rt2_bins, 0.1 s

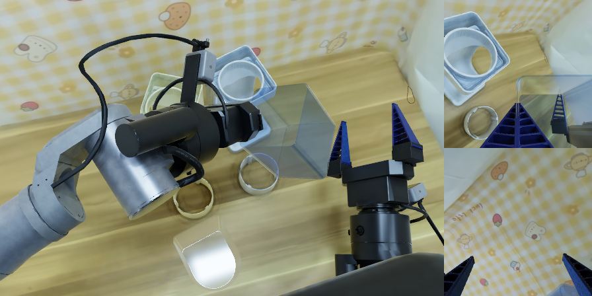R 357 -299 243, 92 -38 7, 25 46 -85, 103. L 422 -120 254, 35 -72 -60, -44 -69 57, 2. Camera 155 24 867, 34 -11 -93, -31 -95 0

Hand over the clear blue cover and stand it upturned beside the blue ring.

0 126 124 126 124 129 127 0 120 133 119 138 120 123 255
